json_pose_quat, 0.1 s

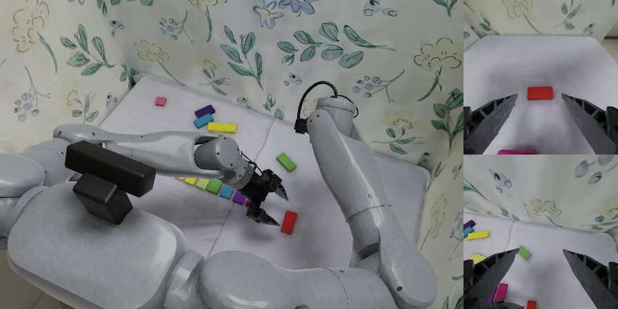R 553 -203 190, 53 7 -84, 15 -99 1, 78. L 365 -170 54, 5 -72 -69, -100 -6 0, 78. Camera -103 -235 1032, 50 22 -84, 40 -92 0
{"right": {"position": [0.553, -0.203, 0.190], "rotation": [0.016, -0.957, -0.072, -0.280], "gripper": 0.078}, "left": {"position": [0.365, -0.170, 0.054], "rotation": [0.268, 0.670, -0.629, 0.289], "gripper": 0.078}}

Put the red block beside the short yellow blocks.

{"left": {"position": [0.363, -0.172, 0.054], "rotation": [0.270, 0.670, -0.626, 0.292]}}
